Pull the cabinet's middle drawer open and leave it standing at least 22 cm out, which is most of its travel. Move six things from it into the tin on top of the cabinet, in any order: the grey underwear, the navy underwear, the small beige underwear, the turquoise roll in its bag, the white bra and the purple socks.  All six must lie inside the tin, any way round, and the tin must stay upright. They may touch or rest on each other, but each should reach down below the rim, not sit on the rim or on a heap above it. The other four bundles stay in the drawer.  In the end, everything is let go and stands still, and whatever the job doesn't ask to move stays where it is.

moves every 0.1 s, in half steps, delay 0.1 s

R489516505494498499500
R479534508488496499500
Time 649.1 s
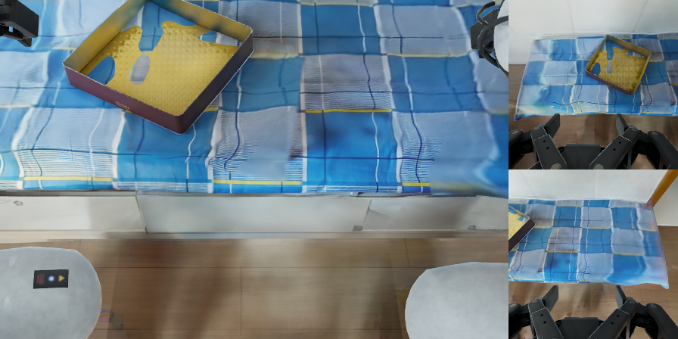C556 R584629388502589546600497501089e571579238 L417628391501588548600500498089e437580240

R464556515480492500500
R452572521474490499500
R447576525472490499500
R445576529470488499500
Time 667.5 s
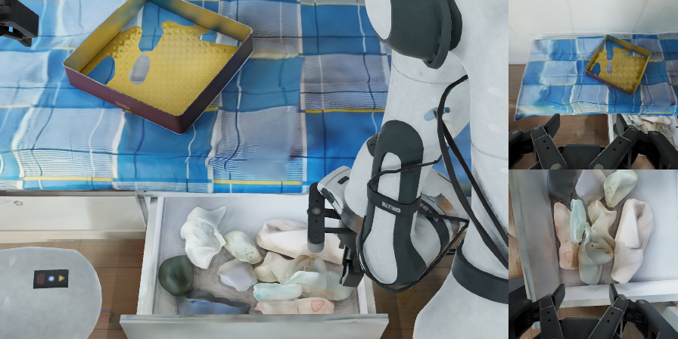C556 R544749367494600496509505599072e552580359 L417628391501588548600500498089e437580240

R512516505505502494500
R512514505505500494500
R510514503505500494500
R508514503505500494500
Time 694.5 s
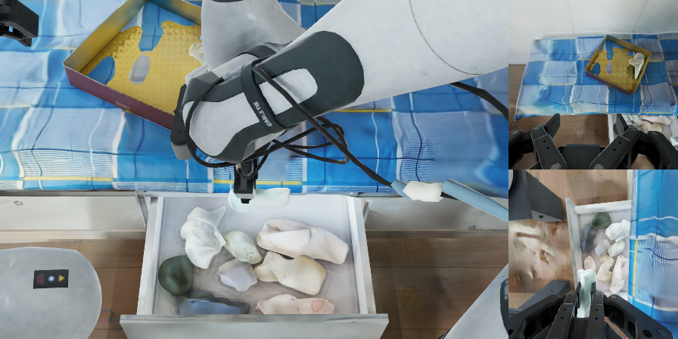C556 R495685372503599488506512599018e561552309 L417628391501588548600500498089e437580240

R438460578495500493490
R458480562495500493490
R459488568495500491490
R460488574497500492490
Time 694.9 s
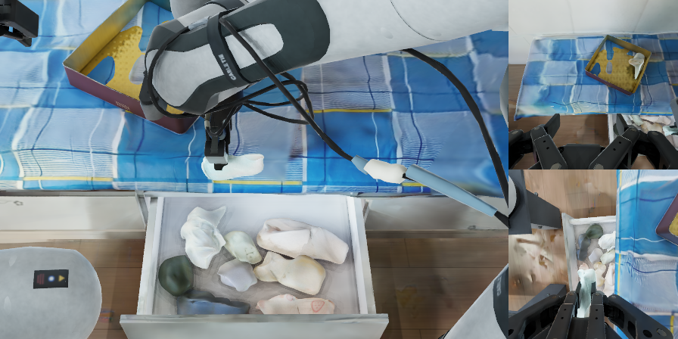C556 R487680380502599488505512599018e557554313 L417628391501588548600500498089e437580240

R457484586497498492490
R470486575497498492490
R474490582499498492490
R475494590499498492490
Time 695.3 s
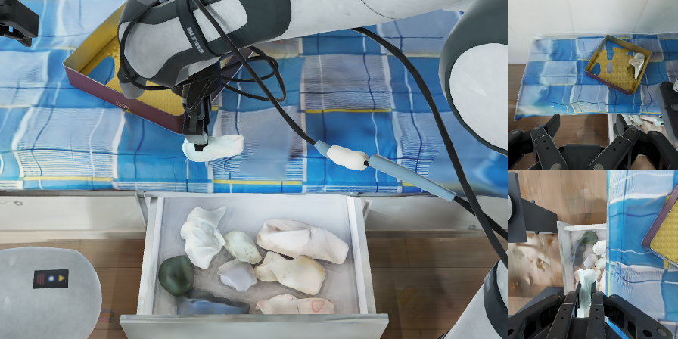C556 R479679389502599487504513599018e550557320 L417628391501588548600500498089e437580240

R470494600499498492490
R482494585499498490490
R479498588499498490490
R477500592501498490490
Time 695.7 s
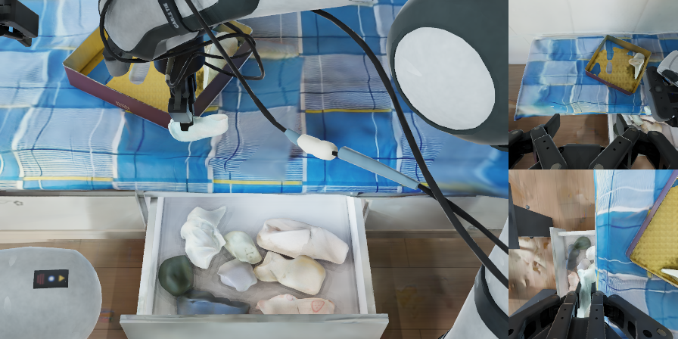C556 R473679398502599487503513599018e545560326 L417628391501588548600500498089e437580240

R472498602501498490490
R484498585501498490490
R483500589499498490490e467550567
R481500595501498490490e465558571
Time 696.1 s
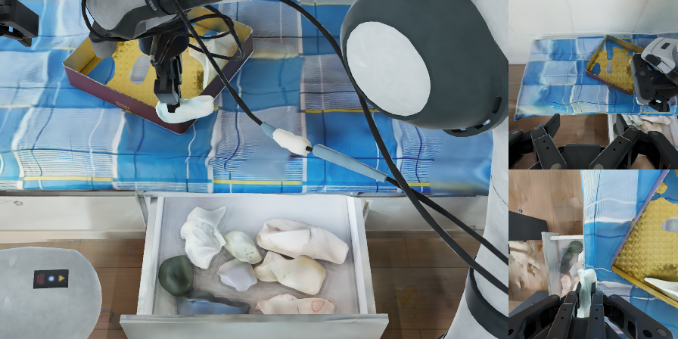C556 R467679408503599488502512599018e539566333 L417628391501588548600500498089e437580240

R474498602501498490490
R481498587499500492490
R482502579499500492490
R485502573499500492490
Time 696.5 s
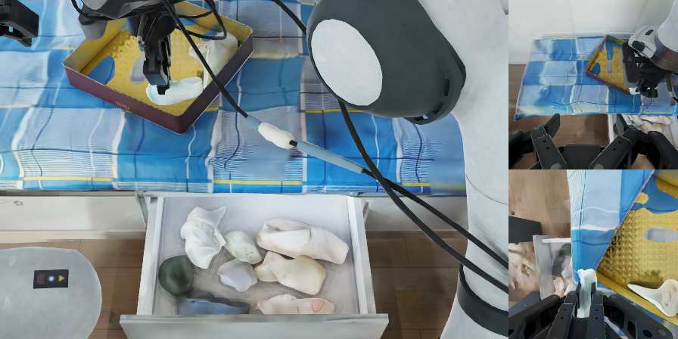C556 R462680418504599489501511599018e534572340 L417628391501588548600500498089e437580240

R489502569501498492490
R494500564501498492490
R498500558499500492490
R503498551499500492490
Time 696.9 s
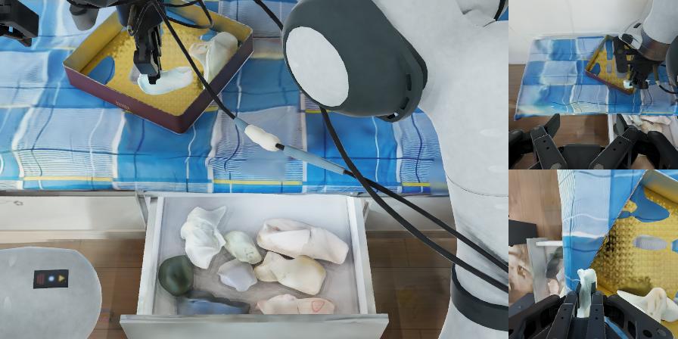C556 R457681425504599490500510599018e531578345 L417628391501588548600500498089e437580240

R508502545499500492490
R512504539501500492490
R517508536501502492490
R517508532501502492490
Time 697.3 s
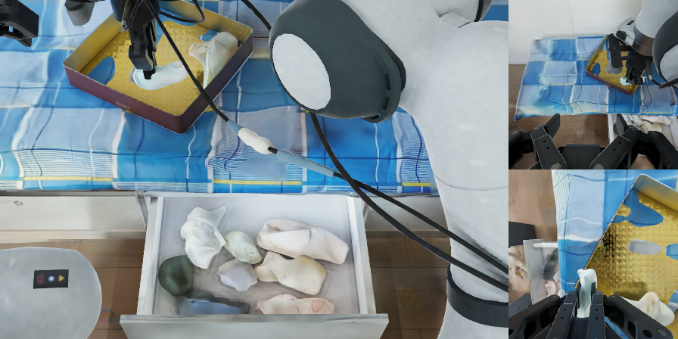C556 R455682428505599490500510599018e528582348 L417628391501588548600500498089e437580240

R519508530499502492490
R521502528499502492490
R522498524499502492490
R524494522501502494490
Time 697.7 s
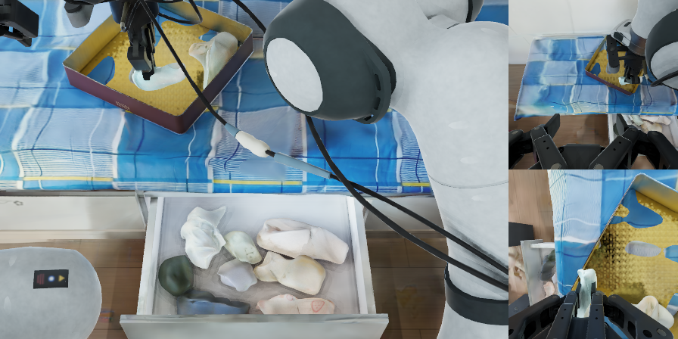C556 R454684430505599489500511599018e527585350 L417628391501588548600500498089e437580240

R524492520501502494490
R526492519501502494490
R526492519501502494490
R521494516499502494490
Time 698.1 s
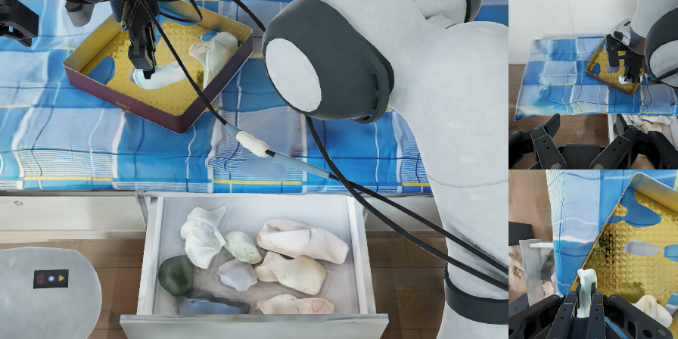C556 R455684431506599490500510599018e527585350 L417628391501588548600500498089e437580240

R513496509
R504500504
hold
R496504498
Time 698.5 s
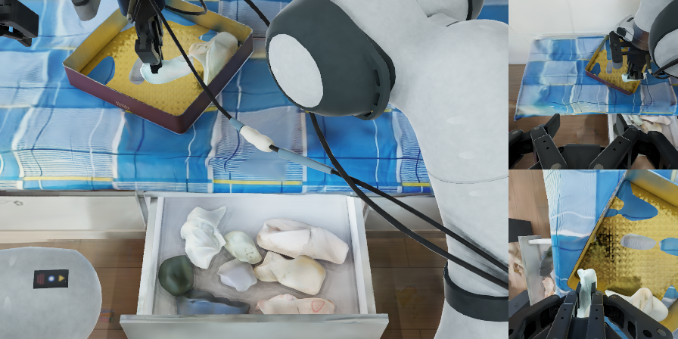C556 R458683433508599489500511599018e528586351 L417628391501588548600500498089e437580240

hold
hold
hold
hold
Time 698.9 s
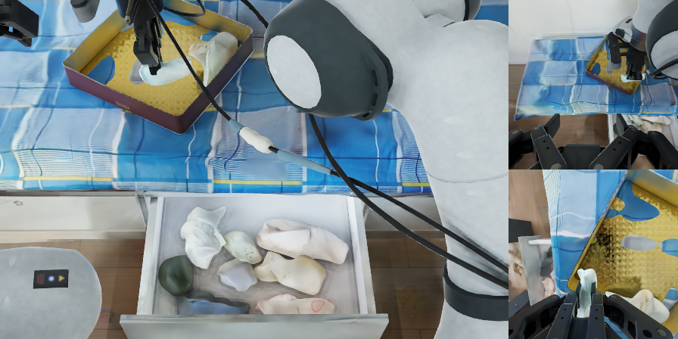C556 R457683433508599489500511599018e528587352 L417628391501588548600500498089e437580240

R498504500502506500490
R496510502502510500490
R494522503502514500490
R491536507500518500490
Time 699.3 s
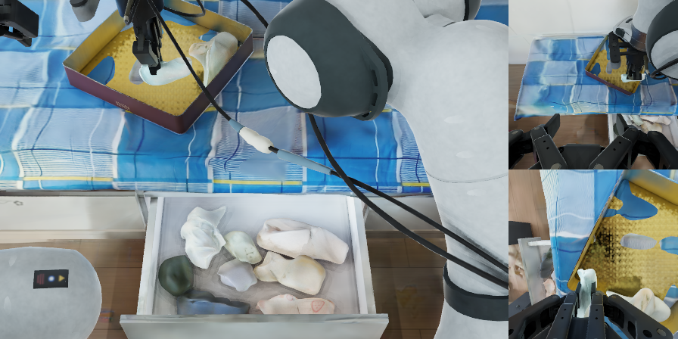C556 R457684433508599489504511599018e527587352 L417628391501588548600500498089e437580240

R489554507502514502490
R489568509502510502490
R489570509502506504490
R489564509504502504490
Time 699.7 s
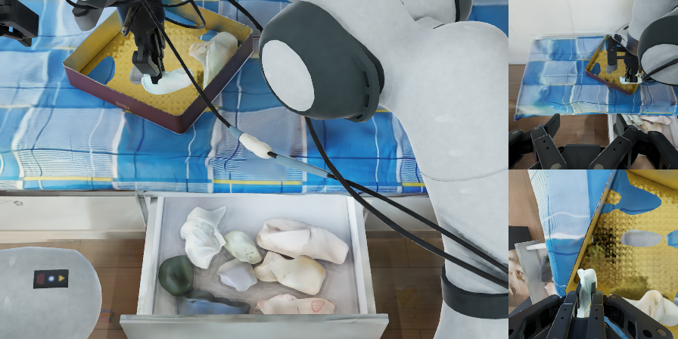C556 R457692432509599487511512599018e526590353 L417628391501588548600500498089e437580240

R489552509504502504490
R491544509504502504490
R491532509504502504490
R491524509503502506490
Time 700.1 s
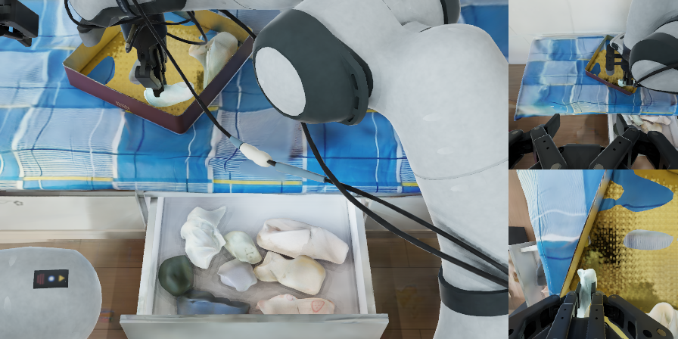C556 R457698432509599487511512599018e525593355 L417628391501588548600500498089e437580240

R491514509505500507490
R491510509505500507490
R493506507504500504490
R493506505
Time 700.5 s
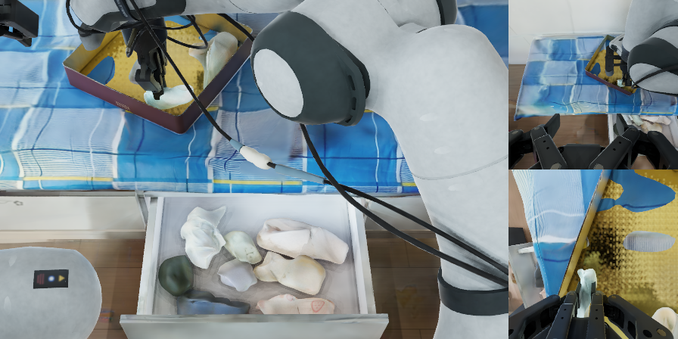C556 R457700433509599487511512599018e525594355 L417628391501588548600500498089e437580240

R493504505504500504520
R493500505504500504520
R496500504504500504520
R498500500502500504513
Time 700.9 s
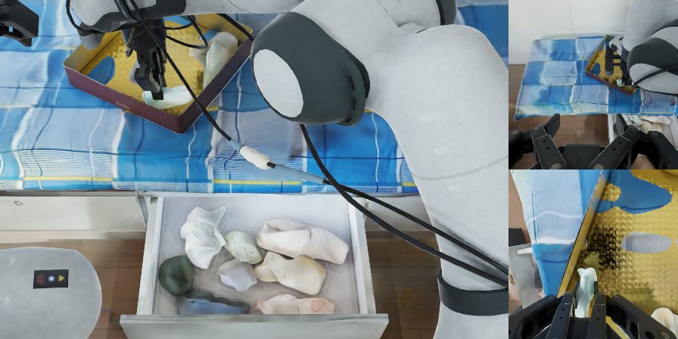C556 R456700434508599488511511599029e525594355 L417628391501588548600500498089e437580240

R498480500500500502505
R498460500
R499426494500502502500
R502394484
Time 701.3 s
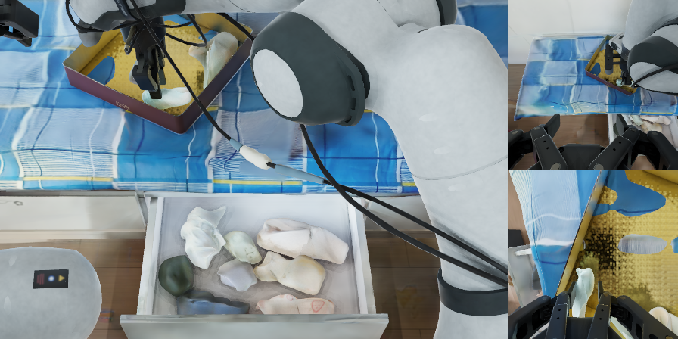C556 R455698435507599490511509599038e525592354 L417628391501588548600500498089e437580240

R515402451498502504507
R528422422497504506507
R540450397497506506506
R550474382499506506506
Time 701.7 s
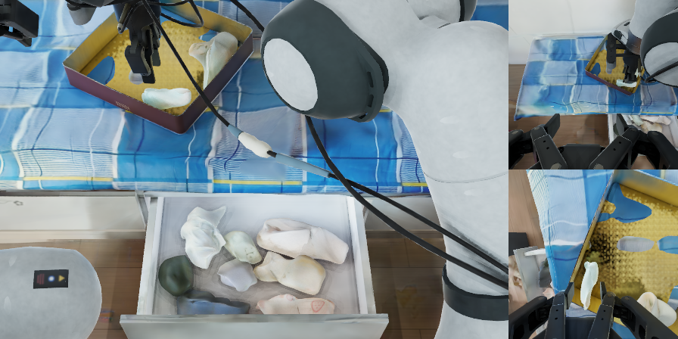C556 R455686432505599490511509599046e528586351 L417628391501588548600500498089e437580240

R552488377501506508506
R555494373501506508505
R547494394501506508500
R548494396501506508506
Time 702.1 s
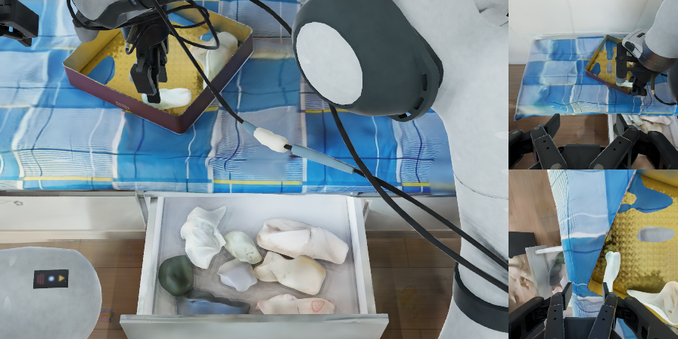C556 R459685419502600491513509599052e533574342 L417628391501588548600500498089e437580240

R548494396503506510506
R551496390503506510505
R543496406503504508500
R549502406503504508505
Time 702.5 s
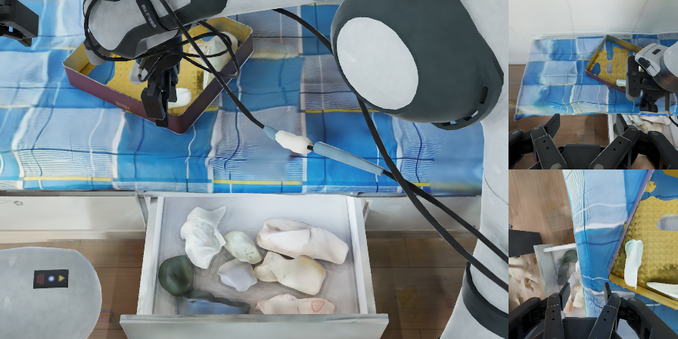C556 R464686407499600491515509598058e539566334 L417628391501588548600500498089e437580240

R553508409505506509505
R560516403505506509500
R550512419505506509500
R554520423507504509500
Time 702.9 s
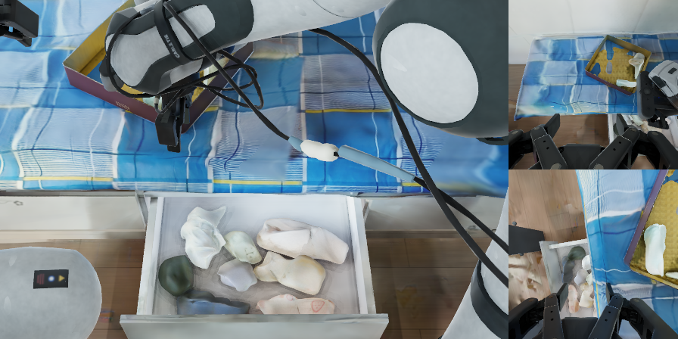C556 R470688396496600493516508598063e544561328 L417628391501588548600500498089e437580240

R557526427507504507500
R566536424509504507500
R555528435507504507500
R556532441507504507505
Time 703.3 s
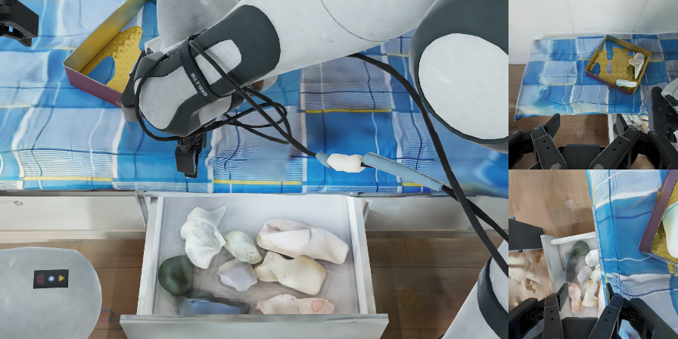C556 R477694388494600496518505598063e548558323 L417628391501588548600500498089e437580240

R559536448509504507505
R563546450510504505500
R554536457508502505500
R556542461510502503500
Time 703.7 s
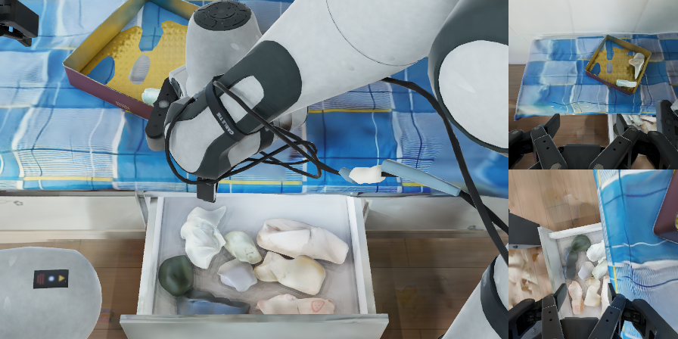C556 R485702382492600499519502598068e550557320 L417628391501588548600500498089e437580240

R559544470510502503500
R565554470512502503500
R556546477510502503500
R558554482510502501500
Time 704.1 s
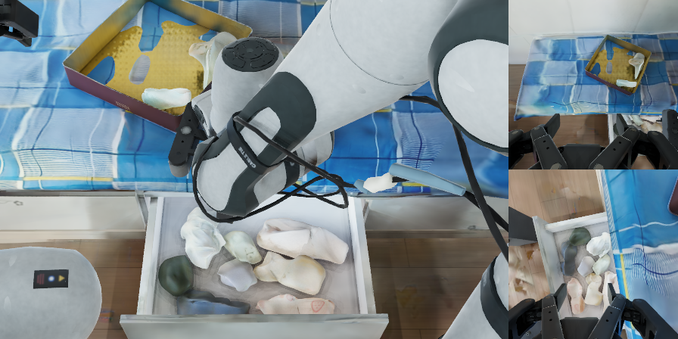C556 R492709377491600504521498598068e550557321 L417628391501588548600500498089e437580240

R560560486510500501500
R564568486510500501500
R554558487508500501500
R556560487508500499500
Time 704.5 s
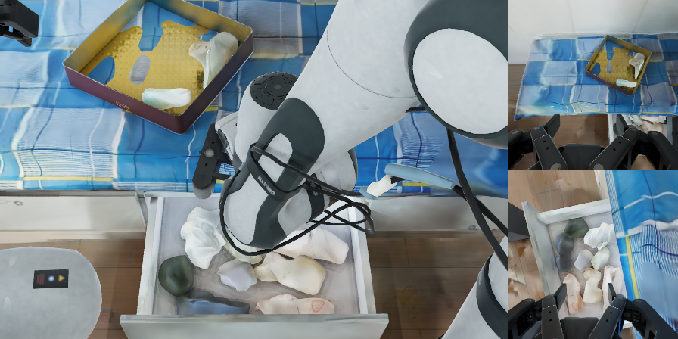C556 R500718375490599508522494597068e547559325 L417628391501588548600500498089e437580240

R557564490510498499500
R562570486510498499500
R550560485508498501500
R544566486506498499500
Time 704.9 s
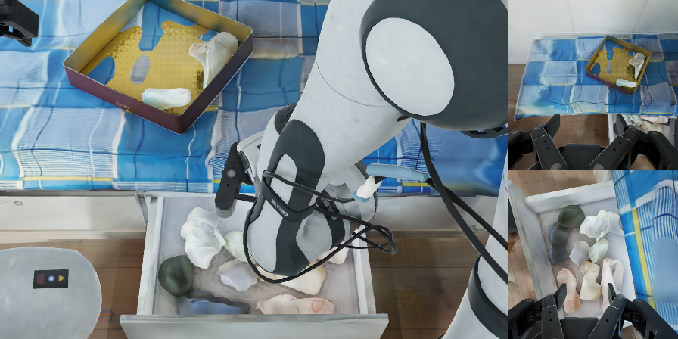C556 R508727374491599512524490597068e542564331 L417628391501588548600500498089e437580240

R541572492506496497500
R543582494505496494500
R535570495505496494500
R522570502503496492500
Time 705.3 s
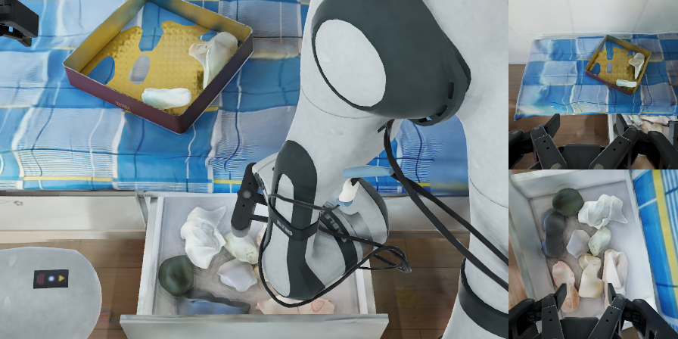C556 R514737372492599514524488596068e535571339 L417628391501588548600500498089e437580240

R511566509501496492500
R505562513501496492500
R505556515501496492500
R505548513503498492500
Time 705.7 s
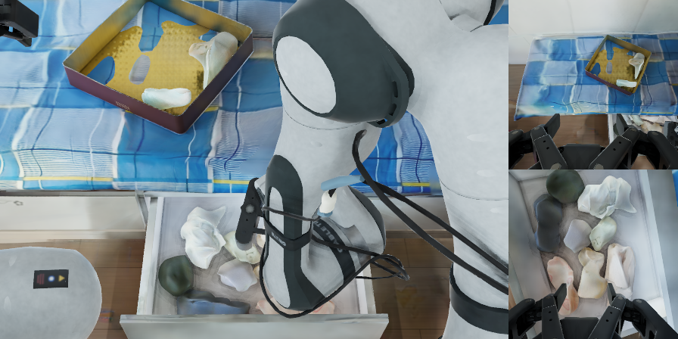C556 R516746371496599513523488597068e528579345 L417628391501588548600500498089e437580240

R505536511503498494500
R503528510503498494500
R503522508
R503520508
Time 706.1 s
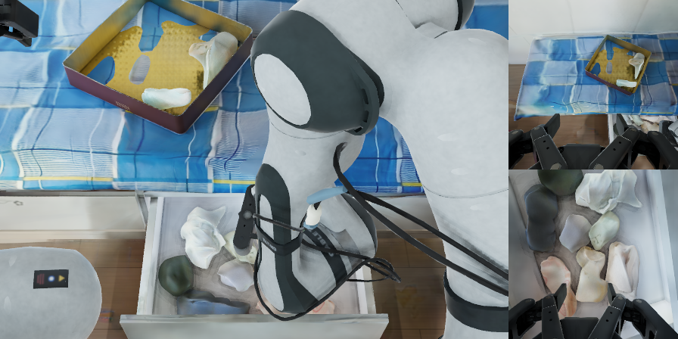C556 R517752372499599512523488597068e524585347 L417628391501588548600500498089e437580240

R503520508502498496500
R503520508501498494500
R503516506
R504512504
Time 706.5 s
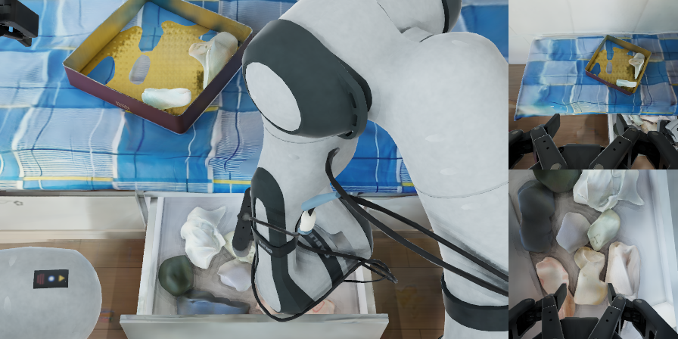C556 R517755373500599512523488597068e522588348 L417628391501588548600500498089e437580240

R506506503
R506502501
R506500501
R506500501
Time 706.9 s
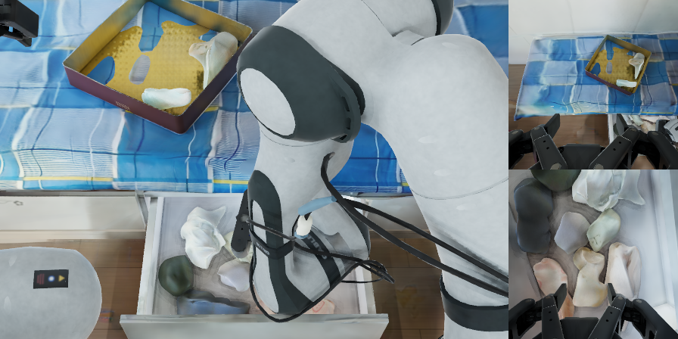C556 R516756374501599513522488597068e521589348 L417628391501588548600500498089e437580240

R506500501
R504500498
hold
hold
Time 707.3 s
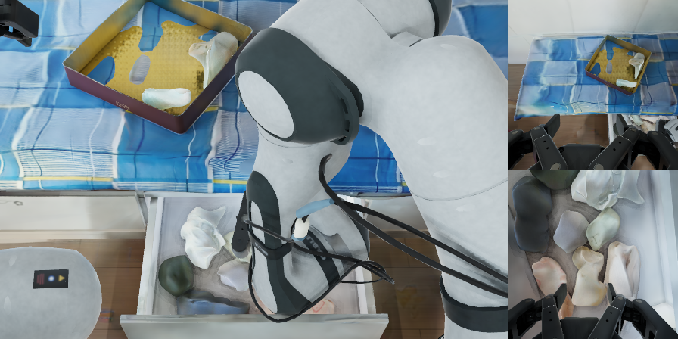C556 R517756374501599513522487597068e521589348 L417628391501588548600500498089e437580240

hold
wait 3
R502514500
R504530500500498502500
R504554502
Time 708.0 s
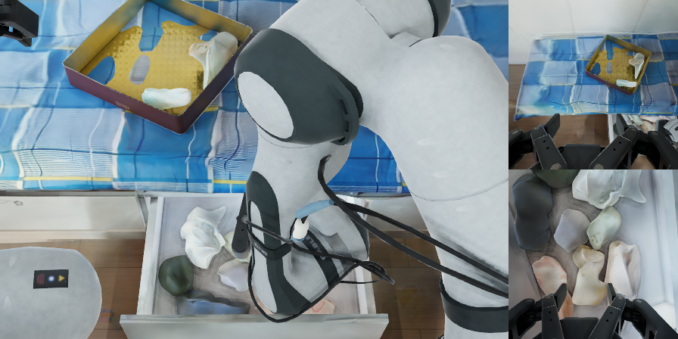C556 R517757373502599512521487597068e520590348 L417628391501588548600500498089e437580240

R501574506
R499580512
R495578514501498506500
R493568511501498506500
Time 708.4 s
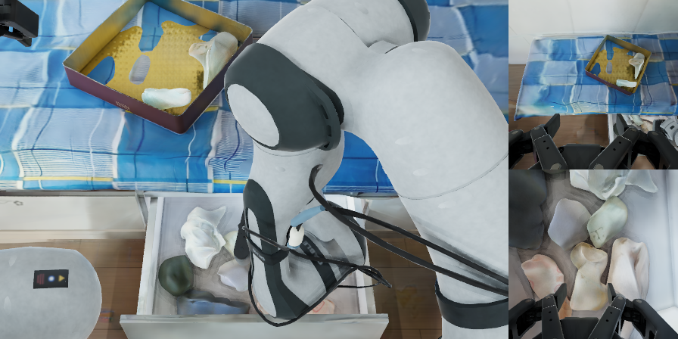C556 R519766374504599511521488597068e518598351 L417628391501588548600500498089e437580240

R489560509503500508500
R487544505503500508500
R486530503501500508500
R486518501501500508500
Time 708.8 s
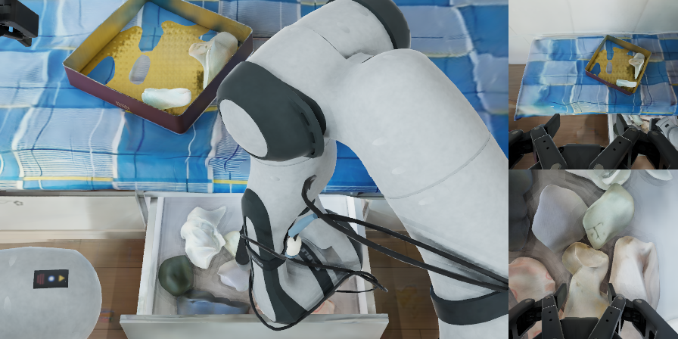C556 R520772375505599512520488597068e516605354 L417628391501588548600500498089e437580240

R486510501501500508500
R486506499501500508500
R488504497501500508500
R488504495501500508460
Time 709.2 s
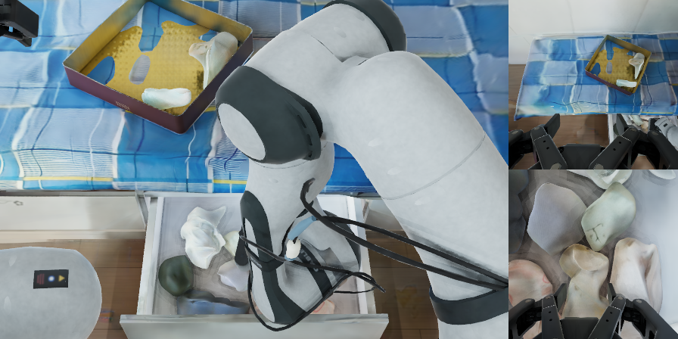C556 R519773376505599512520487597068e516606354 L417628391501588548600500498089e437580240

R490504495501500508460
R492504495501500508460
R496504496499500506460
R498502496500502502460
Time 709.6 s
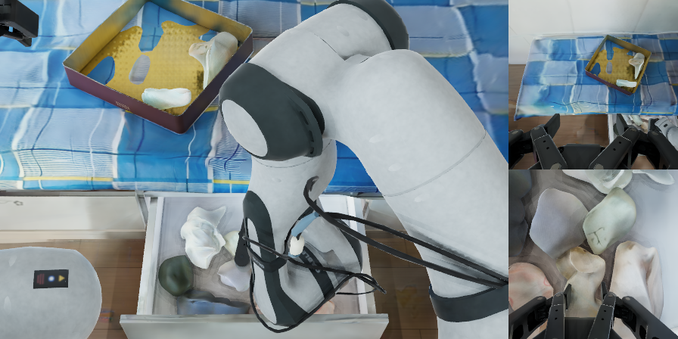C556 R518774376501599513520487597039e517607356 L417628391501588548600500498089e437580240

R501502494500502500461
R501502494500500500461
R501500494500500500461
R501500494
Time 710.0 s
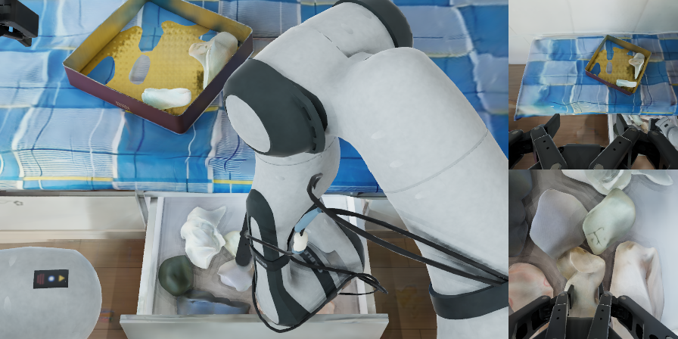C556 R518774376500599513520487597039e518608357 L417628391501588548600500498089e437580240

R500500496
R500500496
R500500496
R500500496
R500500496
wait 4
R504480496501498492490
R507460495501494486490
